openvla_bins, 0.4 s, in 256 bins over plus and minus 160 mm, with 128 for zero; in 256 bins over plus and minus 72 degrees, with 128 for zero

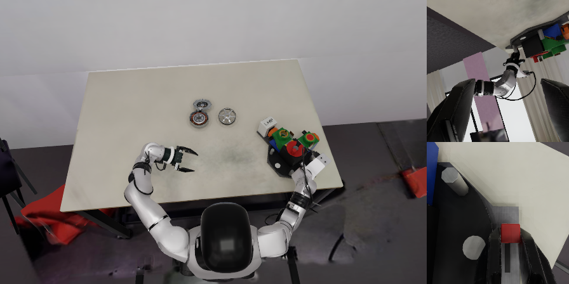R 428 135 1094, 57 2 82, 58 70 -41, 16. L -77 79 983, 84 29 46, 22 -96 20, 59. Camera 1049, 0 -50 -87

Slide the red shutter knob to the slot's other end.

120 134 126 128 128 128 5 128 128 128 128 128 128 185
